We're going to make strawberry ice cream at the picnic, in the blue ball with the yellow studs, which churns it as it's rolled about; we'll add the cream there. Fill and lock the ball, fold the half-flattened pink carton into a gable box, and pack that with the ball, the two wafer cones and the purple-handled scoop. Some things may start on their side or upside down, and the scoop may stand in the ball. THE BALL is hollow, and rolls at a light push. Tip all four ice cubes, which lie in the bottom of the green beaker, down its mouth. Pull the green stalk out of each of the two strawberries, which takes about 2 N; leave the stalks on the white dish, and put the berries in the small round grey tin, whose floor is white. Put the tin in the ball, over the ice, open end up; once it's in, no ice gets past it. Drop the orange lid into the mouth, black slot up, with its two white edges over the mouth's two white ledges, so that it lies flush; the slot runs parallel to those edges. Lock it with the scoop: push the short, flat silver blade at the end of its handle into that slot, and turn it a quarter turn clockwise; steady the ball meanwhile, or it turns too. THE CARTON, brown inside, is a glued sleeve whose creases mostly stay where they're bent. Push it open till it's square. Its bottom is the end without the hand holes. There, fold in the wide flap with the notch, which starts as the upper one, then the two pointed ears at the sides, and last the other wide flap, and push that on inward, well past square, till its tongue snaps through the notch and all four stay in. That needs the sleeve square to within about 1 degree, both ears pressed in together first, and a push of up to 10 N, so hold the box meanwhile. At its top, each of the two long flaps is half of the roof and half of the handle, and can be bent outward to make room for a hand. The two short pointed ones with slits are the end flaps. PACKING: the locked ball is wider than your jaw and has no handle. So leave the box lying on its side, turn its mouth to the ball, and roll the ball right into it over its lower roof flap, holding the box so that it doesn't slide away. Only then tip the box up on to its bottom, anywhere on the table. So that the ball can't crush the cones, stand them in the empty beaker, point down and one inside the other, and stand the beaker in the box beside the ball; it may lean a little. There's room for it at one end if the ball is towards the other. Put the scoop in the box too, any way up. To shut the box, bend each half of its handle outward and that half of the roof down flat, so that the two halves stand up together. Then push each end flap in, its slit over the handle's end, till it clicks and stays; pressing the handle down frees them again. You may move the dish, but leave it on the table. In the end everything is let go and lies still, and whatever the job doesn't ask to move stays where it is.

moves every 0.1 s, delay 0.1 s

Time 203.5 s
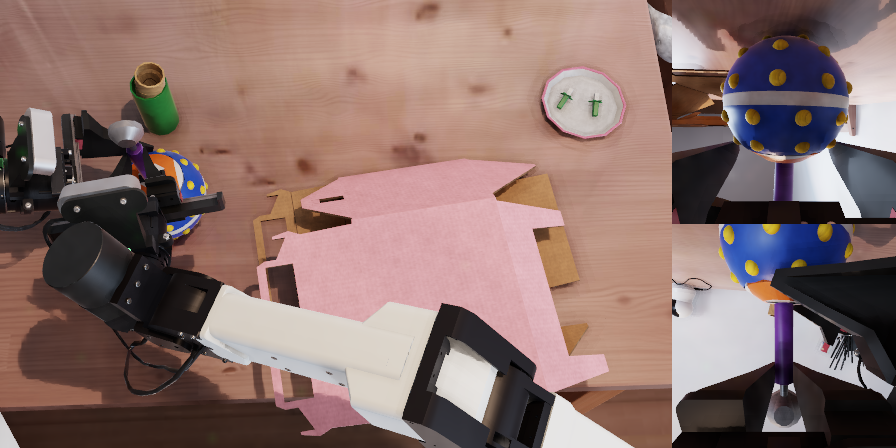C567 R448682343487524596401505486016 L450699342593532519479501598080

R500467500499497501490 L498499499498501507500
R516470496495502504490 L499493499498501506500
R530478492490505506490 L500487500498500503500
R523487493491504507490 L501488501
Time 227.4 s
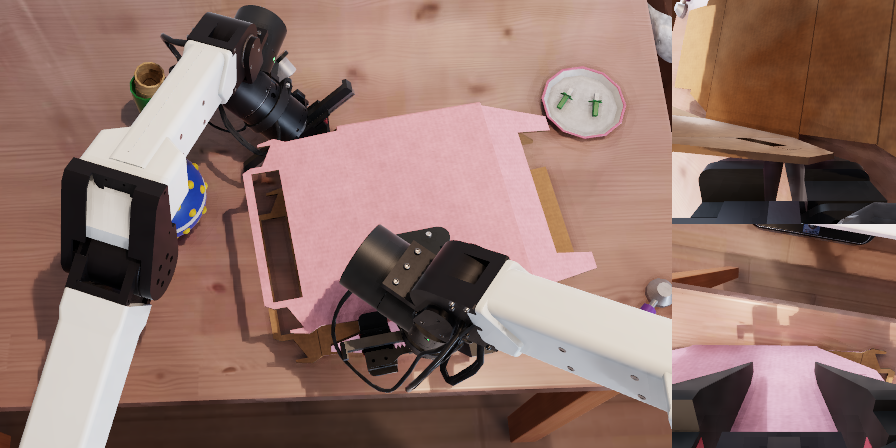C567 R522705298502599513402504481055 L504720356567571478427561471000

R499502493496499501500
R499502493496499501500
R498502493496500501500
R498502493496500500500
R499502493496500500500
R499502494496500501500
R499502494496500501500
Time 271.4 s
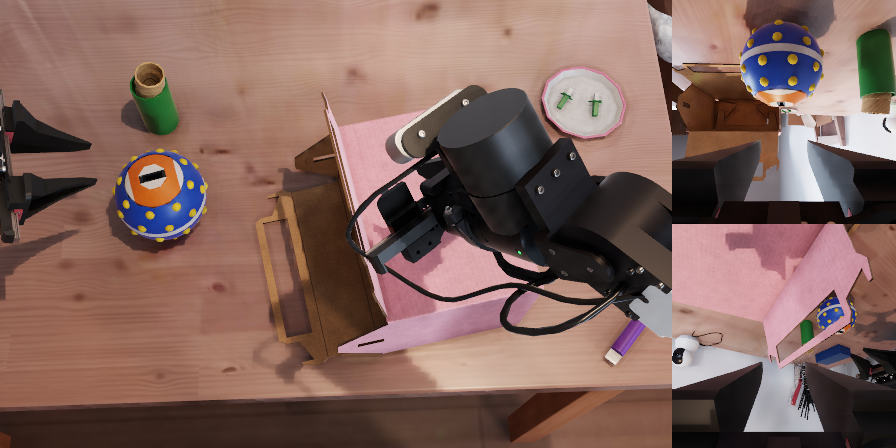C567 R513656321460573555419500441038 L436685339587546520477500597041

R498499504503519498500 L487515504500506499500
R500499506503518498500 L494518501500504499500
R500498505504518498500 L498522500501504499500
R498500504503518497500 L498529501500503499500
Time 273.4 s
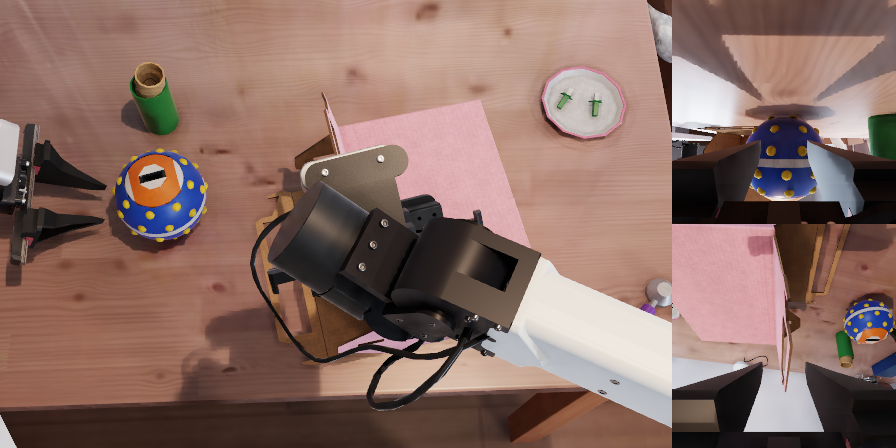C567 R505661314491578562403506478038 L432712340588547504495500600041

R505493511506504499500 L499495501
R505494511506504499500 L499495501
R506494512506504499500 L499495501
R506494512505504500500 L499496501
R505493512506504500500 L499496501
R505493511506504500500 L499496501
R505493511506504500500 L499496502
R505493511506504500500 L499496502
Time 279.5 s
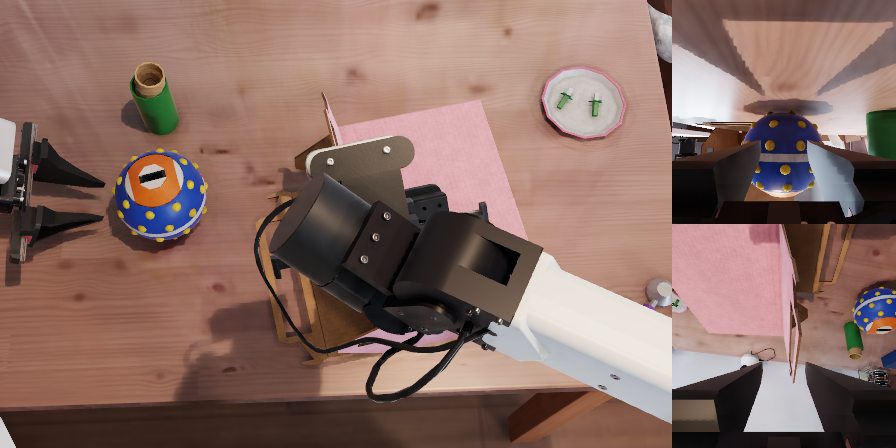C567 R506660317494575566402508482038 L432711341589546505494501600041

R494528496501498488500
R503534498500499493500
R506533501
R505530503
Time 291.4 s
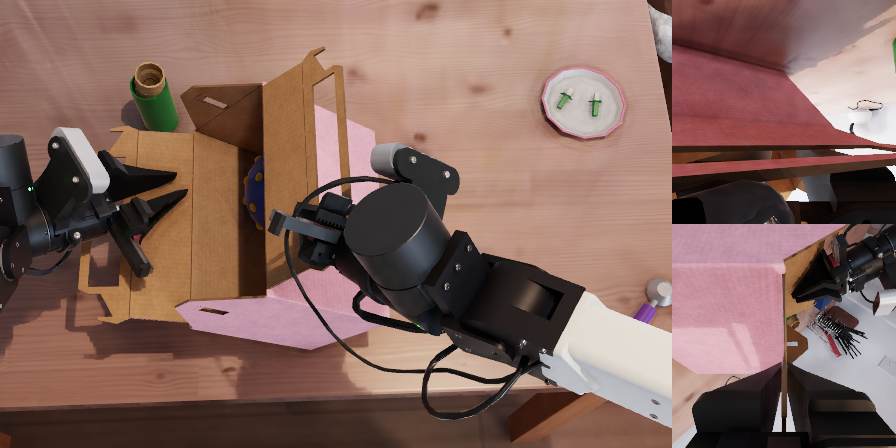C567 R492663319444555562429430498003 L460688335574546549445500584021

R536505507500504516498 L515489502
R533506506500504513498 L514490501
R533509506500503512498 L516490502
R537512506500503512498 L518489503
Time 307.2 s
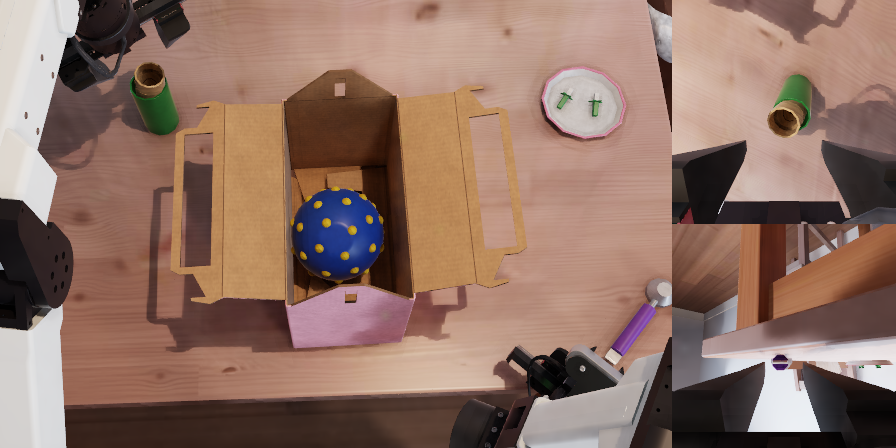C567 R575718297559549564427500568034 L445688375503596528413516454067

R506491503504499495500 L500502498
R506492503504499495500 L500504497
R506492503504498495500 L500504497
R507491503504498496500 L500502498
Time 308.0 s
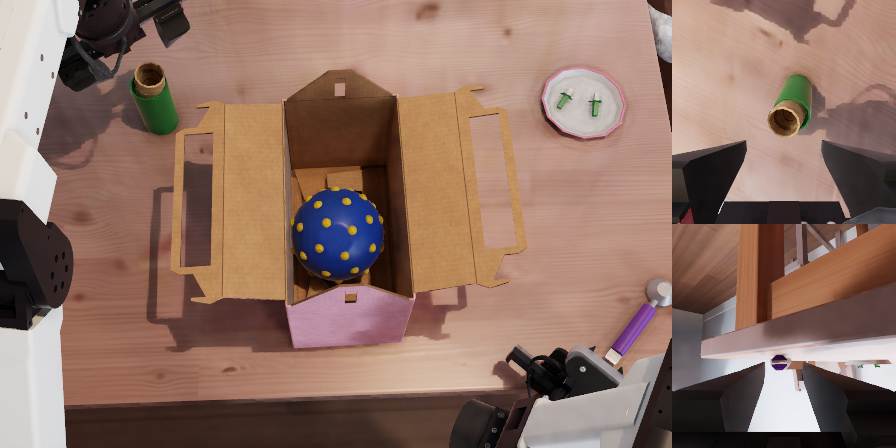C567 R575718297559549564426500568034 L445688375503596528413516454067

R507491503503499495500 L500503498
R507492503504499495500 L500504498
R507492502504499495500 L500503498
R506492503504499495500 L500503498
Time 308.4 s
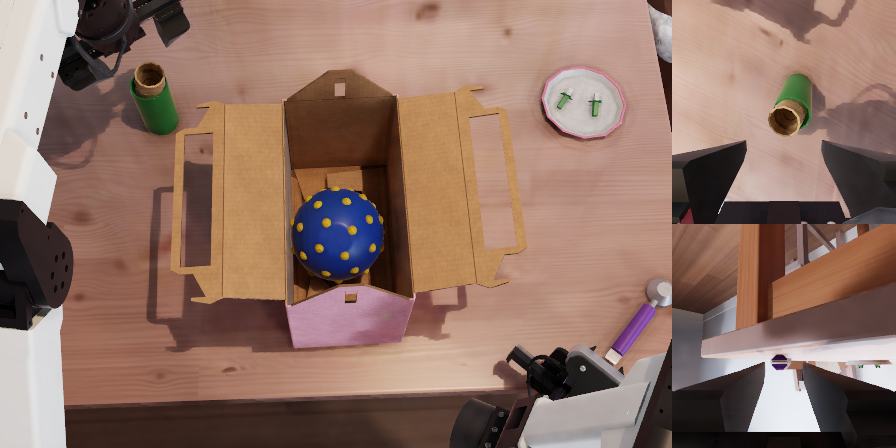C567 R575718297559549564426500568034 L445688375503596528413516454067

R506491503504499496500 L500503498
R506491503504499496500 L500503498
R506491503504499495500 L500503498
R506491503504499495500 L500504497
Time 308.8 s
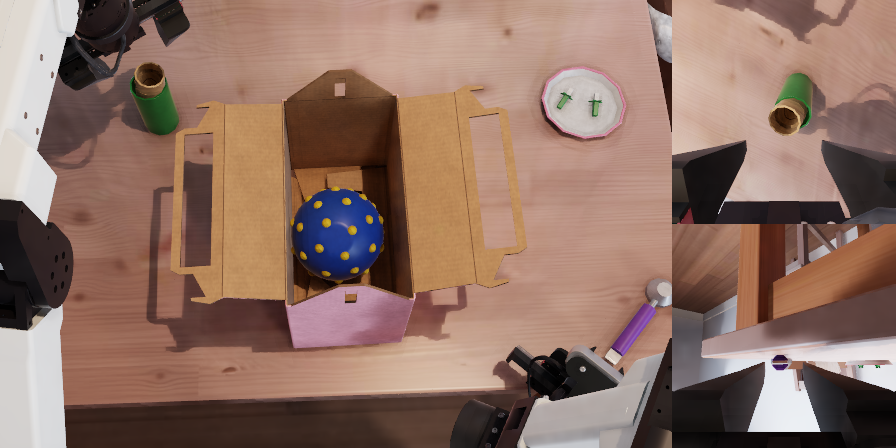C567 R575718297559549564426500568034 L445688375503596529413517454067

R507491503503499495500 L500504497
R507491503503499495500 L500503498
R507491503504499495500 L500502499
R506491503504499496500 L500502498
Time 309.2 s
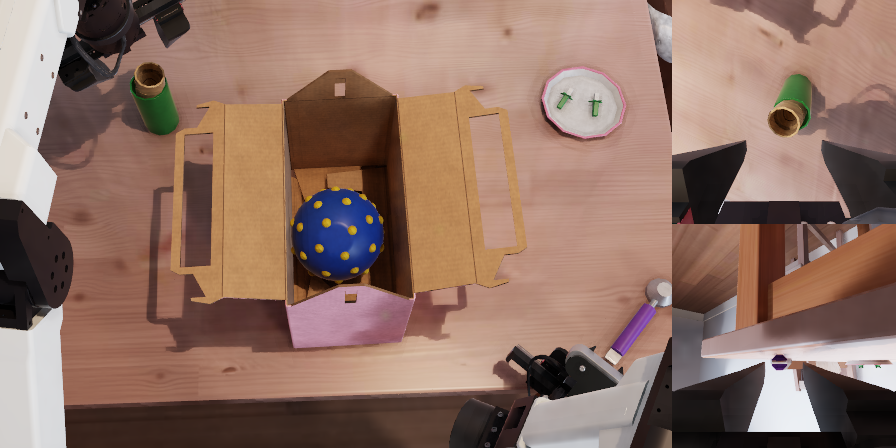C567 R575718297559549564427500568034 L445688375503596528413516454067

R507491503504499495500 L500504497
R507491503503499495500 L500504498
R506491503503499495500 L500502498
R506492503504499495500 L500502498
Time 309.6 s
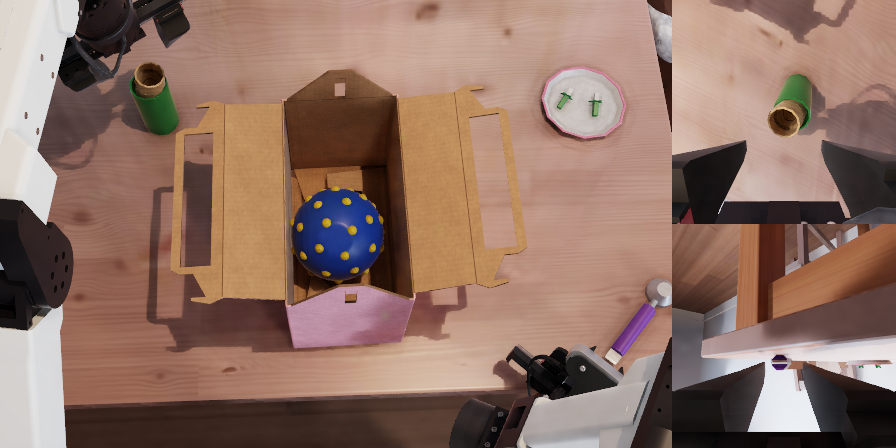C567 R575718297559549564427500568034 L445688375503596528413516454067

R507492502504499495500 L500503498
R507491502504498495500 L500503498
R506491503504498496500 L500503498
R506491503504499496500 L500503498
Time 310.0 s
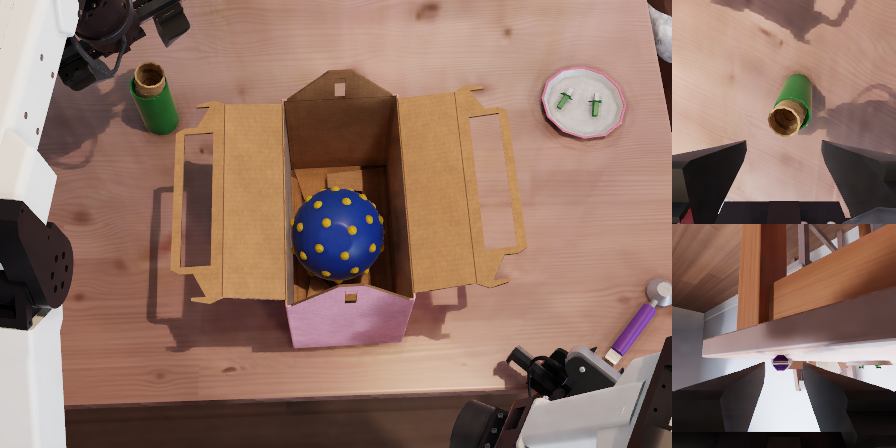C567 R575718297559549564426501568034 L445688375503596528413516454067

R505491504504499496500 L500503498
R506491504504499496500 L500503498
R507491503503499495500 L500503498
R506492503504499495500 L500503498
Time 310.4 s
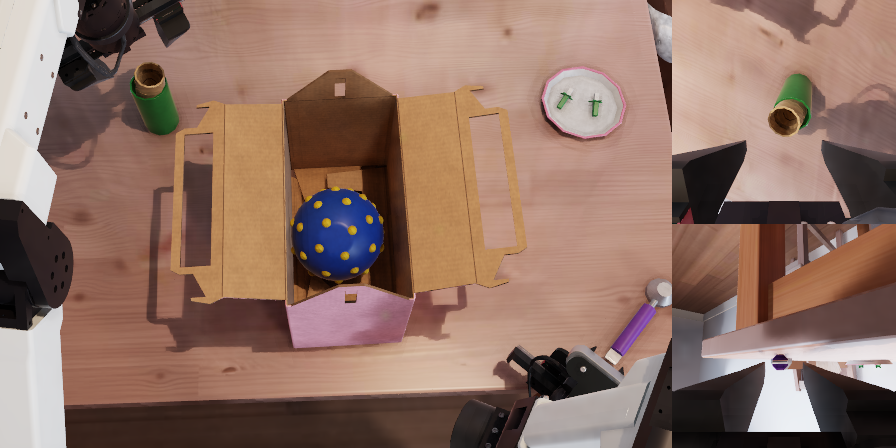C567 R575718297559549564426500568034 L445688375503596528413516454067

R506492503504499495500 L500502499
R506491503503499495500 L500502499
R506491503504499496500 L500502499
R507491503504499495500 L500502499
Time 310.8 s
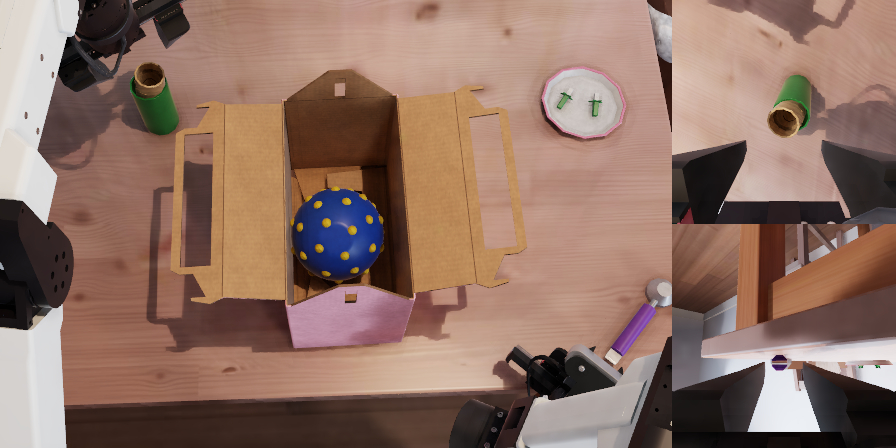C567 R575718297559549564426500568034 L445688375503596528413516454067

R507491503503499495500
R506491503504499495500
R507491503504499495500
R507491502503499495500
R507491503504499495500
R506491503504499496500
R506492503504498496500
R506492503504499496500 L513488488499503501494
R506491503504499496500 L527475475499506502494
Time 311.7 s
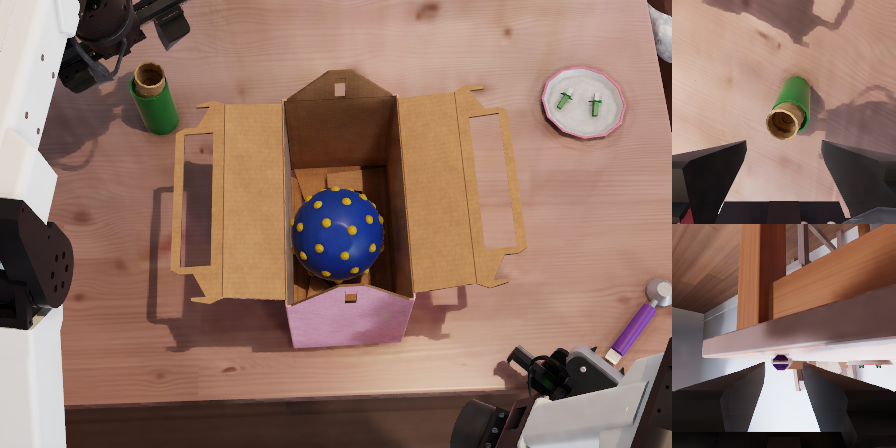C567 R575718297559549564427500568034 L446688374503596527413515454066

R506491503504499495500 L535465466499508503486
R506491503503499495500 L535464465499508504489
R506491503503499495500 L528474468499506504483
R507491503503499495500 L523481470499505504488
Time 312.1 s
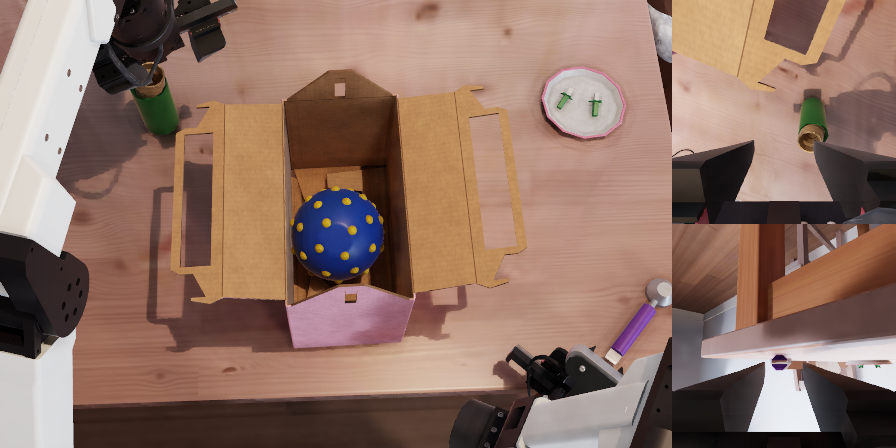C567 R575718297559549564427500568034 L459677363503597526407513464050

R507492502503499495500 L521483475499504503493
R507492502504499495500 L522489475499504504487
R507492502504499495500 L524495472499505504488
R507491503504499495500 L525497472499505504492
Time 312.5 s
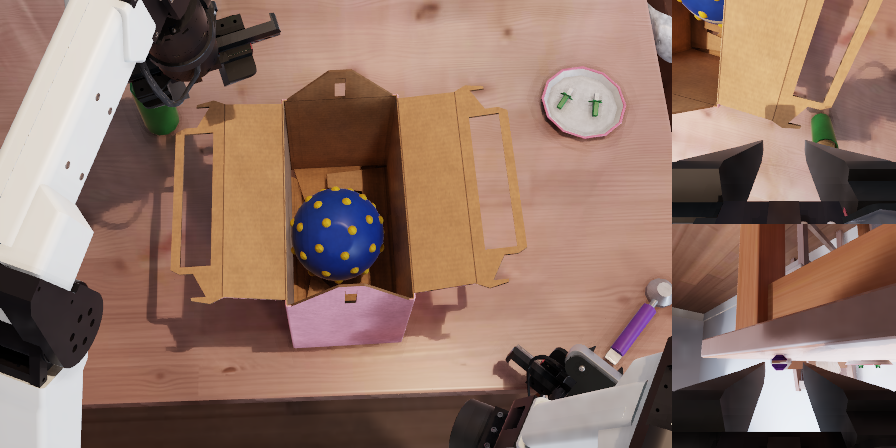C567 R575718297559549564426500568034 L468672355502597524405509471037

R506491503503499496500 L525497474500505503488
R506491503503498496500 L525498474501505503489
R507491503503499495500 L525498474501505503493
R507492503504499495500 L525501476501505503500
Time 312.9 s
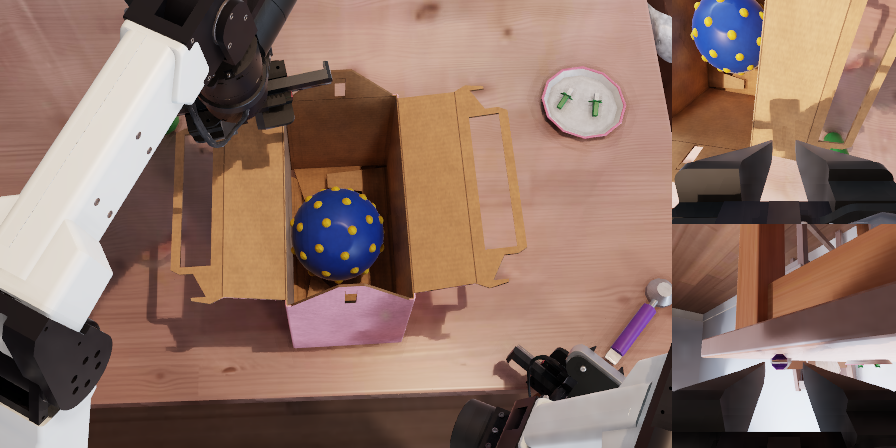C567 R575718297559549564426500568034 L479672344500598522402505479020

R506492503504499495500 L525504476501505503500
R506492503504499495500 L525505476500505503500
R506491503504499496500 L525505476501505502500
R506491503504499496500 L524507475501504503500
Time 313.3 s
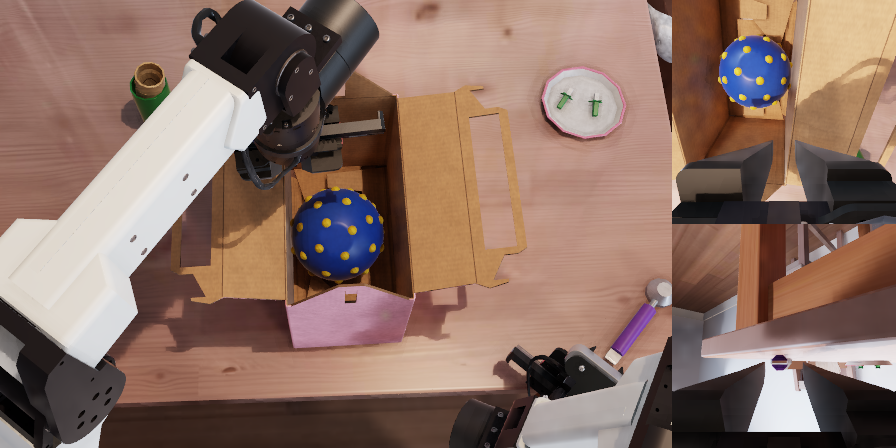C567 R575718297559549564426501568034 L491675333499598521401501489019

R506491503504499496500 L523507477501504503500
R506491503504499496500 L520513480501503502500
R506492503504499495500 L517521483501503502500
R506492503504499495500 L511530490
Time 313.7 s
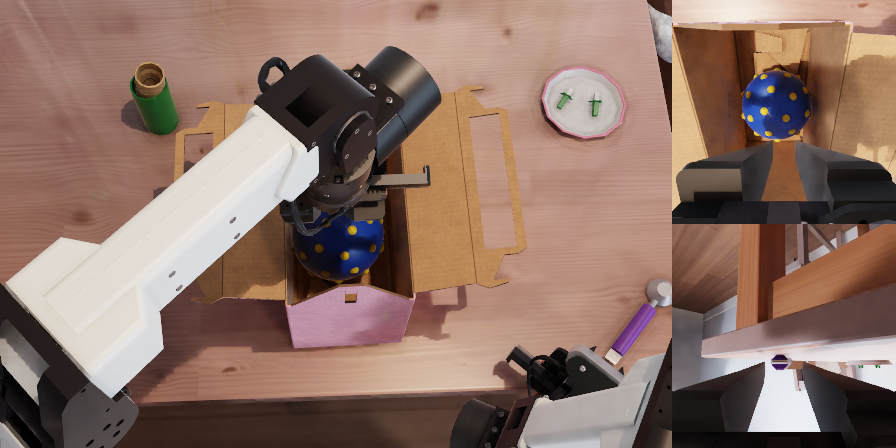C567 R575718297559549564426500568034 L500680324497598520400498496019

R506491503504499496500 L505533497
R506491503504499496500 L501519503
R506491503504499496500 L501516504
R506491503503499495500 L499521503
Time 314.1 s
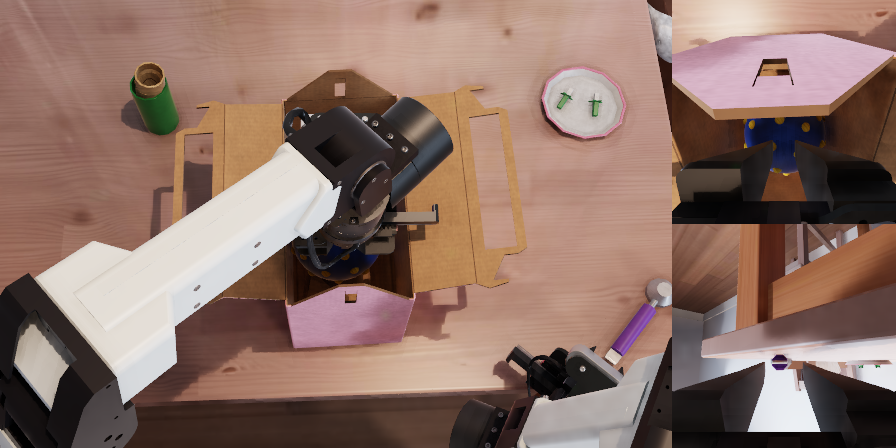C567 R575718297559549564426500568034 L502691321497598520400497498019

R506491503503499495500 L498522504501499501500
R507492503503499495500 L498515506
R508492502504499495500 L497510512
R507492502504499496500 L494509517501498503500
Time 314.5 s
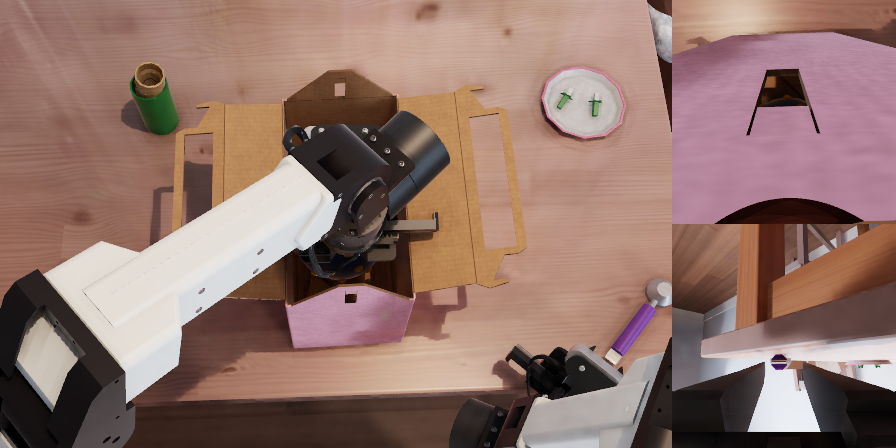C567 R575718297559549564427500568034 L503696322499598521400499498019

R506491503504499496500 L495508522502498503500
R505491503504499496500 L495510520501499503500
R505492503504499496500 L496511516499500503500
R506492503504499495500 L497511516500500503500
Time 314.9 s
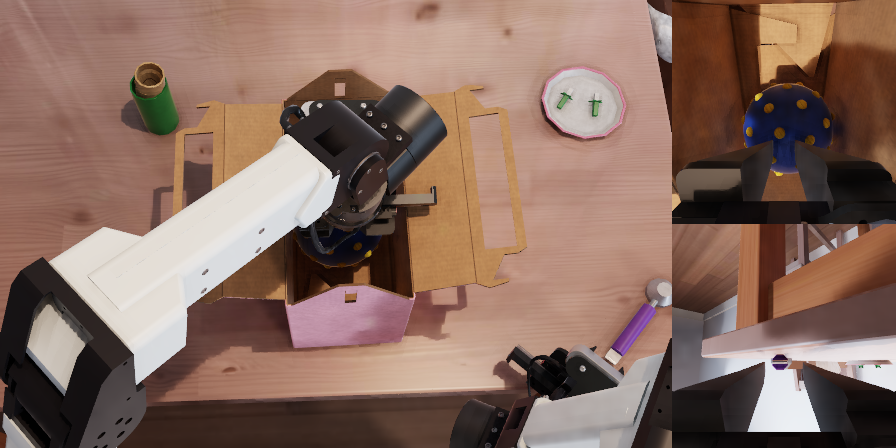C567 R575718297559549564426500568034 L503694329499597525400499497019

R507492503503499495500 L494513518500500503500
R506491503504499496500 L492514519500499504500
R506491503504499496500 L490515520500499504500
R506491503504499496500 L487517518499499506500
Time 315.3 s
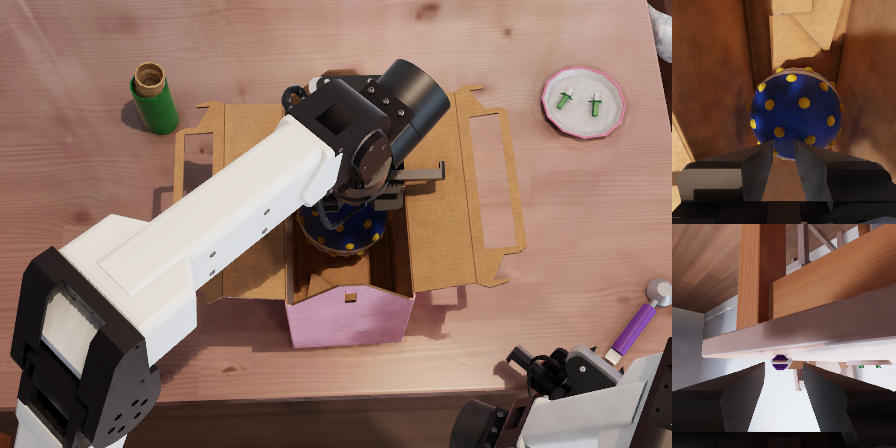C567 R575718297559549564427500568034 L506693337503595530400503498018

R506491503503498495500 L485518514498498507500
R506492503503498495500 L485519509497498507500
R506492503504499496500 L484519505496499507500
R506492503504499496500 L485519500495499507500
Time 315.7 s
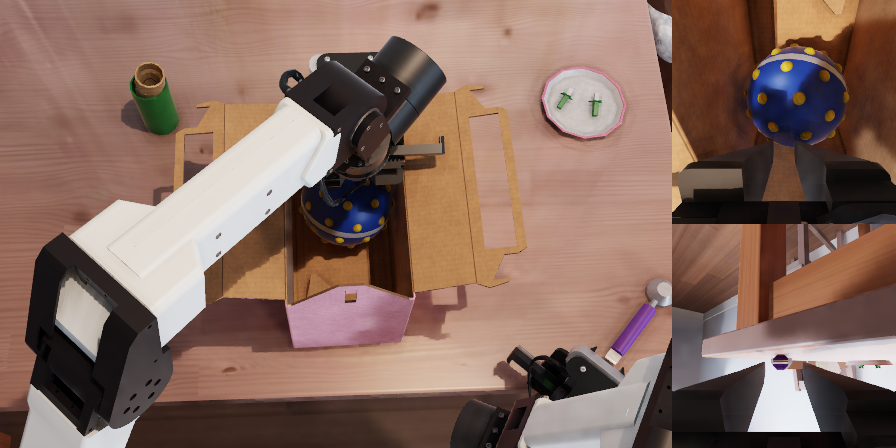C567 R575718297559549564426501568034 L506693344503594534400504498018

R506492503504499496500 L486518498495499507500
R506491503504499496500 L487518498495499507500
R505491503504499496500 L487518499495499506500
R505492503504499495500 L487518499494499506500
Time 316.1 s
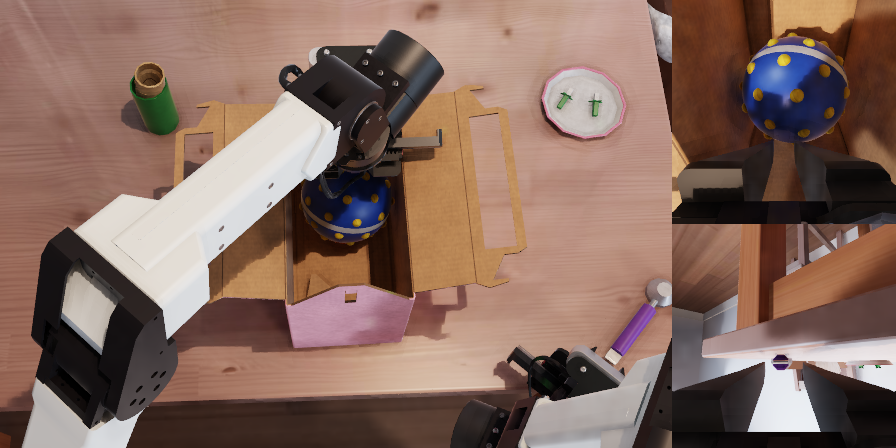C567 R575718297559549564426500568034 L506694347502593536400503498018

R506492503504499495500 L488518498494499506500
R507491503503499495500 L489518493493499505500
R507491503504499496500 L491517489493500505500
R507491503504499496500 L493516488492500504500
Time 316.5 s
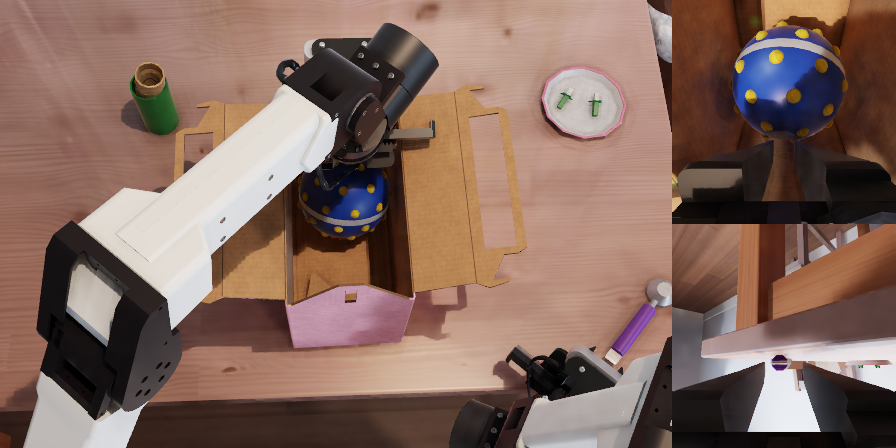C567 R575718297559549564426500568034 L503694350499593538400500497018

R506491503504499495500 L495516487492500503500
R505491504504499496500 L495516487492500503500
R506491503503499495500 L495516487492500503500
R507491503503499495500 L495516486492501503500
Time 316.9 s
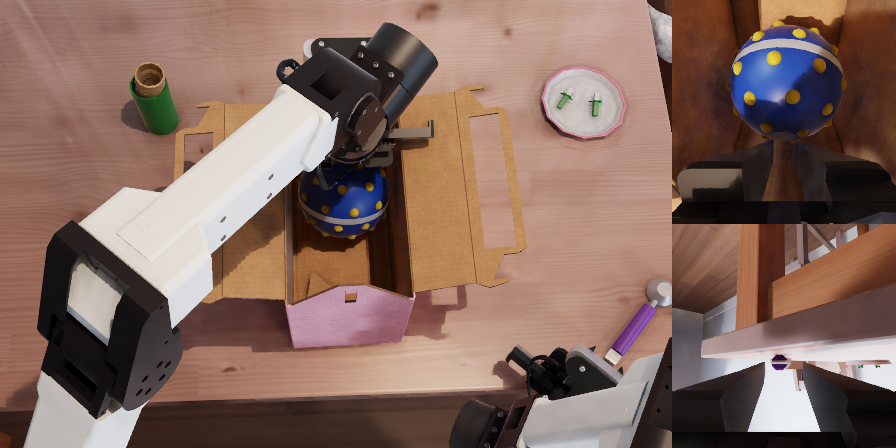C567 R575718297559549564426500568034 L503695350498593538400500496018

R507492503504499495500 L495516487492501503500
R507492502504499495500 L496515487492500502500
R506492503504499496500 L496516486492500502500
R506491503504499496500 L496516486492500502500
R506491503504499496500 L496515487492501502500
R506491503504499496500 L496516487492501503500
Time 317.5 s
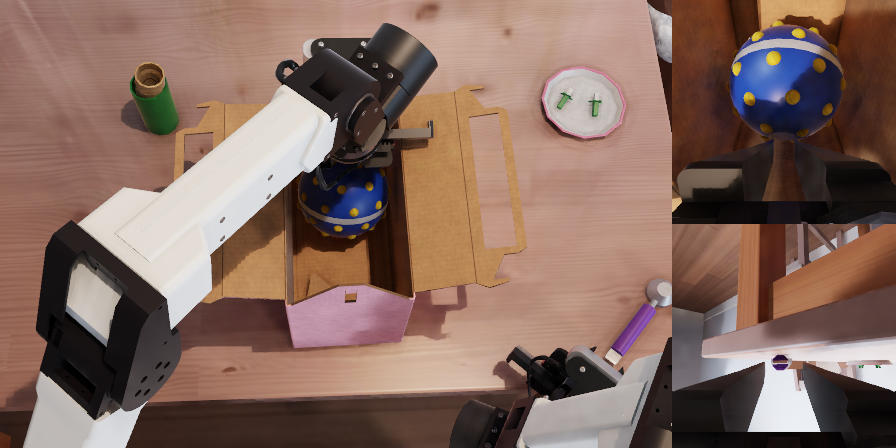C567 R575718297559549564426500568034 L503695350498592538400500497018

R506491503503499495500 L496516486492500503500
R506491503503499495500 L496516486492500502500
R507492503503499495500 L495516486492500503500
R507492502503499495500 L496515487492501502500
R507492503504499495500 L496516486491500503500
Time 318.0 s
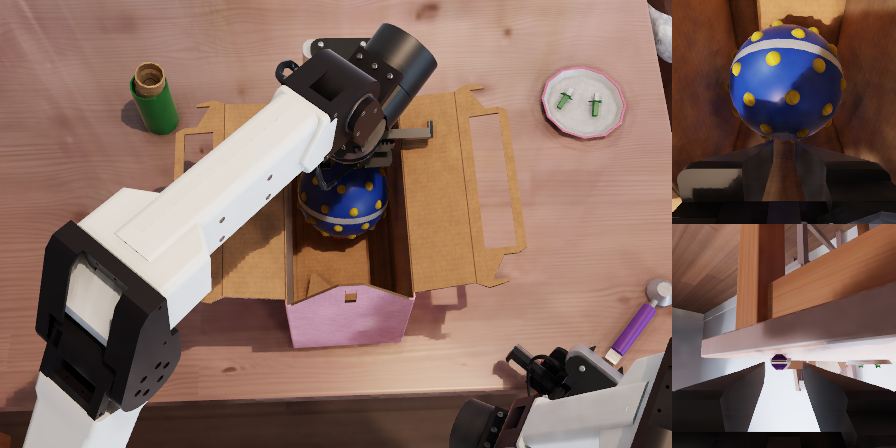C567 R575718297559549564427500568034 L503695350498592538400500497018

R506492503504499496500 L496516486491500503500
R506492503504499496500 L496516486492500502500
R506491503504499496500 L496516486492500502500
R506491503504499496500 L496515487492500502500
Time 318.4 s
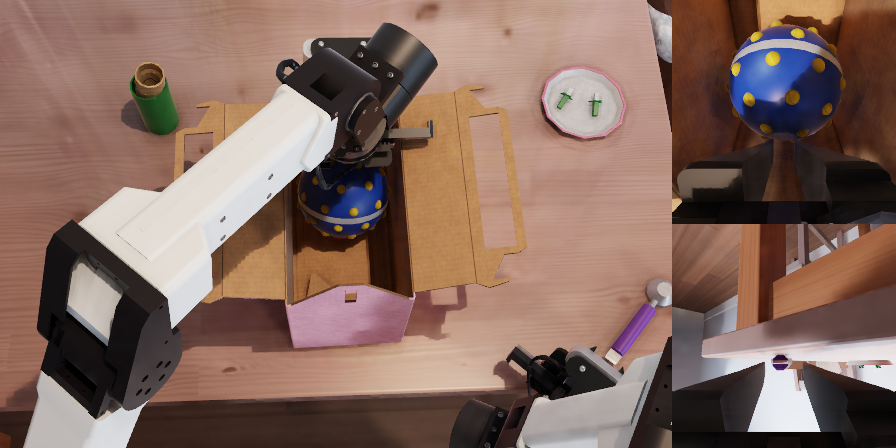C567 R575718297559549564427501568034 L503695350498593538400499497018

R506491503504499496500 L496516486492501502500
R506492503503499495500 L496516486492501502500
R506492503503498495500 L497515487492500502500
R506492503503499495500 L497516486491500502500
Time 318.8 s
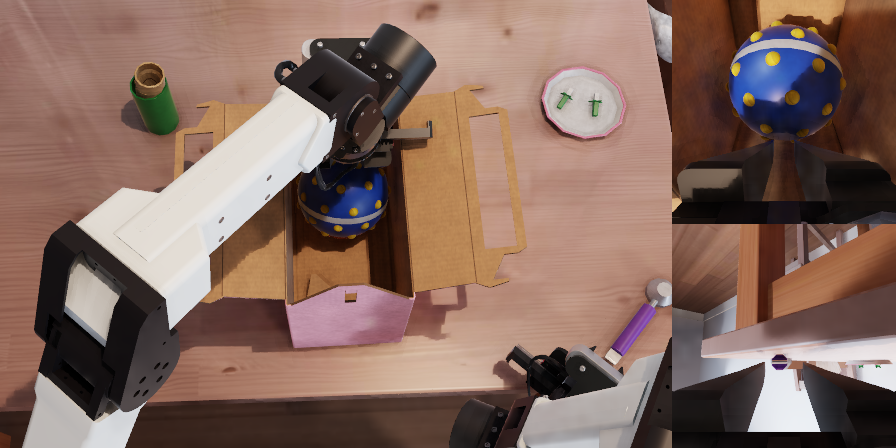C567 R575718297559549564426500568034 L503695350498592538400500497018

R506492503504499496500 L496516486491500502500
R506491503504499496500 L496516486492501502500
R507491502504499495500 L497516486492501502500
R506491503504499496500 L497515486492500502500
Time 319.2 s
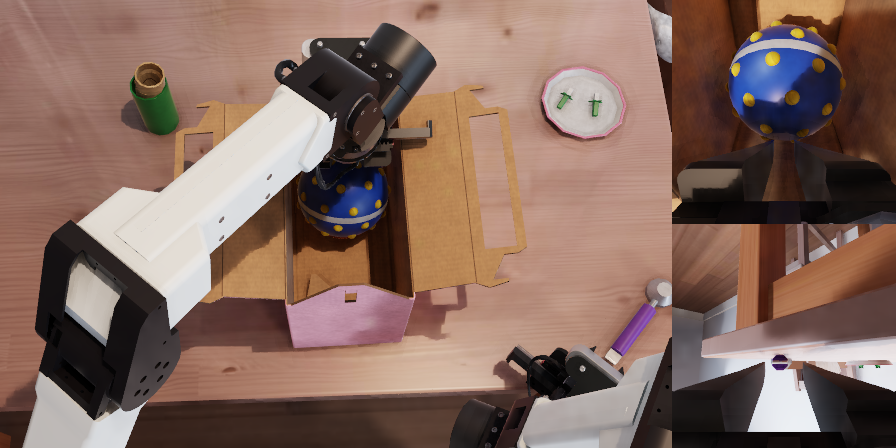C567 R575718297559549564426500568034 L503695350498592538400500496018

R507492503504499495500 L497516486491500503500
R507492503503499495500 L497516486491501503500
R506491503504499496500 L497516486492501502500
R506491503504499496500 L496516486492500502500
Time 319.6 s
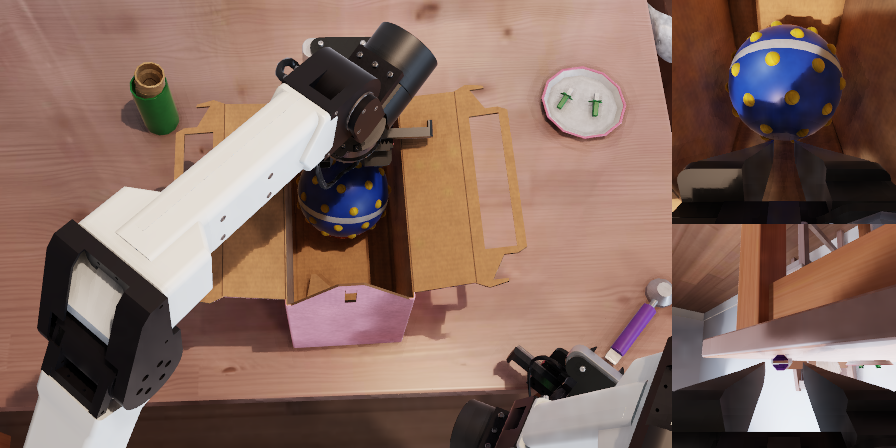C567 R575718297559549564426500568034 L503695350498593538400499496018

R506492503504499496500 L497515486492500502500
R506492503503499495500 L497515486492501502500
R506492503504499495500 L497516486492501502500
R506492503504499495500 L497516486492501502500
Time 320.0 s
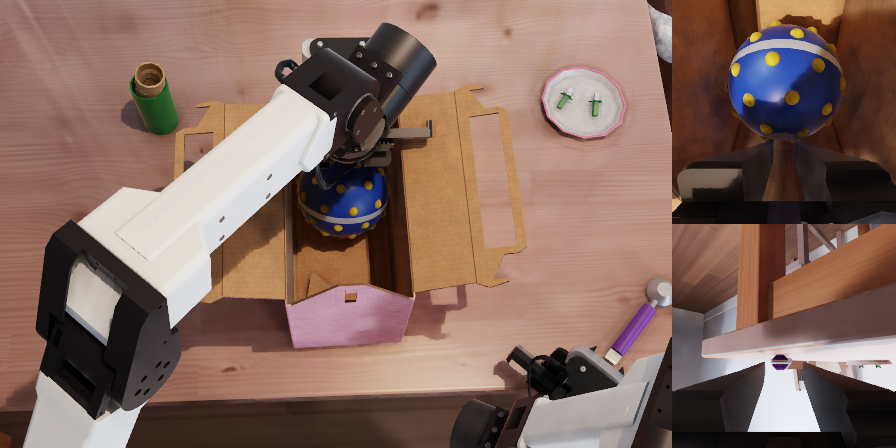C567 R575718297559549564427500568034 L503695350498592538400499496018

R506491503504499496500 L497516486491500502500
R506491503504498496500 L497516486491500502500
R506491503504498496500 L497516485492501502500
R506491503504499495500 L497516485492501502500
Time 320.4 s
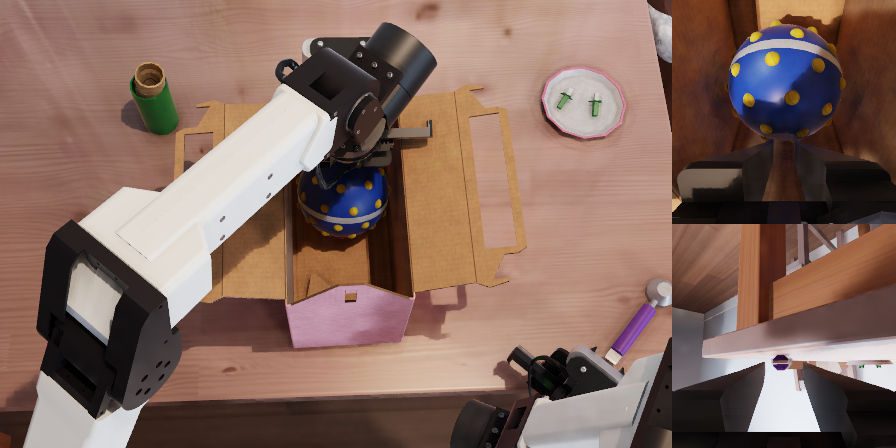C567 R575718297559549564427500568034 L503695350498592538400499496018

R505491504504499496500 L497515486492501502500
R506491503503499495500 L497516486491500502500
R506491503503499495500 L497516486491500502500
R506491503503499495500 L497516486492500502500
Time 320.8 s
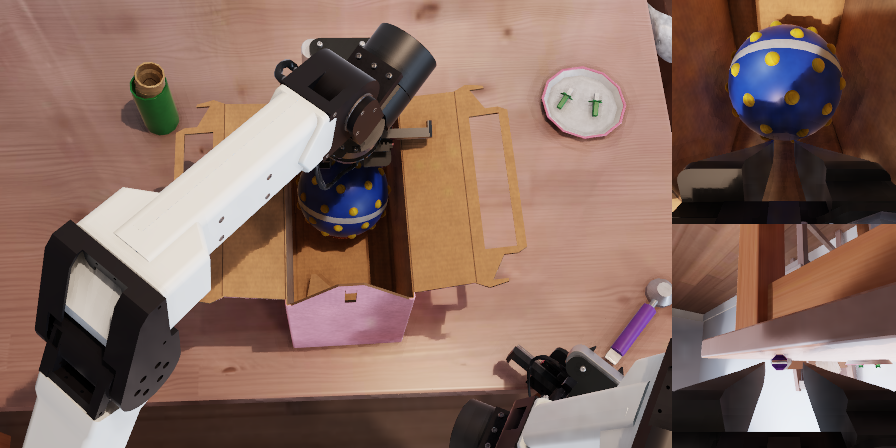C567 R575718297559549564426500568034 L503695350498592538400499496018

R507492502503499495500 L497516486492501502500
R508492502503499495500 L497515486492501502500
R507492502503499495500 L498512488492501502500
R507492503504499495500 L498509489493500501500
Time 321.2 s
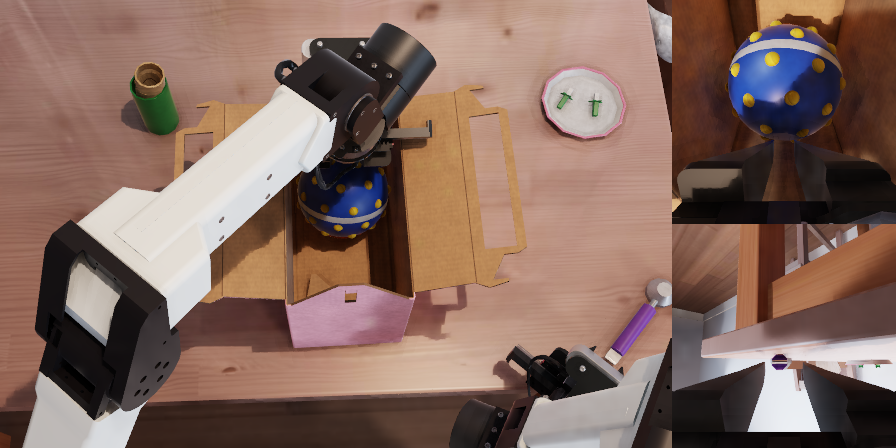C567 R575718297559549564426500568034 L503695350498592538400499496018

R506492503504499496500 L499506491494500501500
R506492503504499495500 L499503494495500501500
R506491503504499496500 L499498496496500501500
R506491503504499496500 L499491499
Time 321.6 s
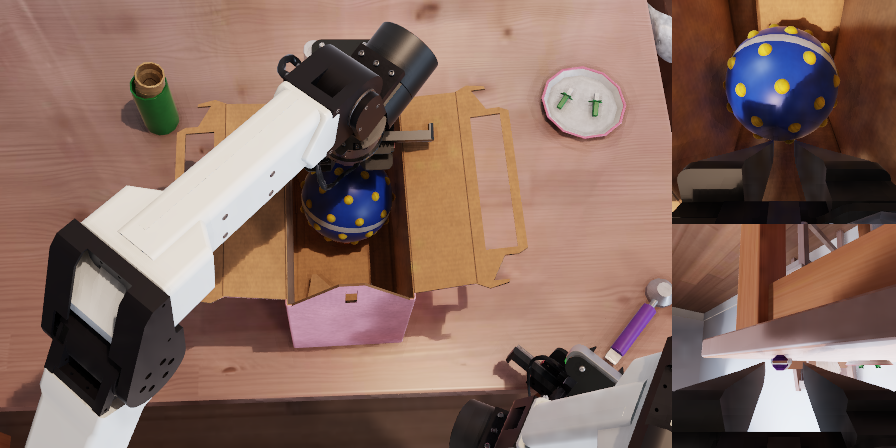C567 R575718297559549564426501568034 L503695349498594534400499497018

R506491503504499496500 L499483498
R506492503503499495500 L498479497
R506492503503499495500 L498487497
R507491503503499495500 L498497497
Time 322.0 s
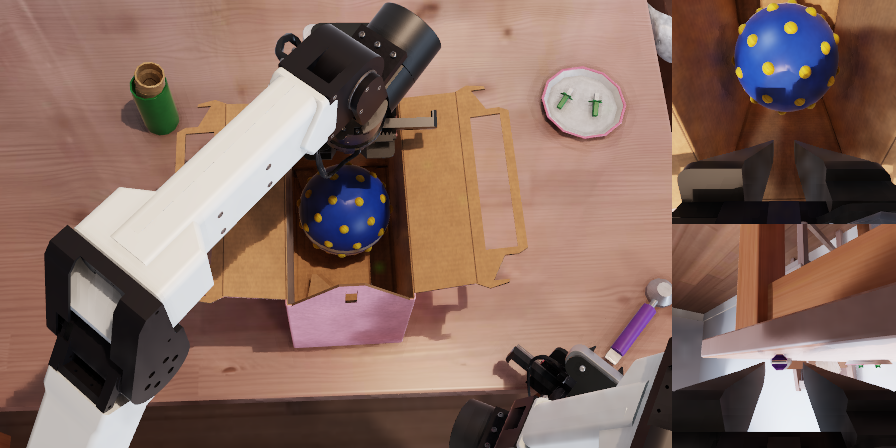C567 R575718297559549564426500568034 L503688349499594534400500497018

R507491503503499495500 L499502498
R507492502504499495500 L500502499
R507492502504499495500
R506491503504499496500
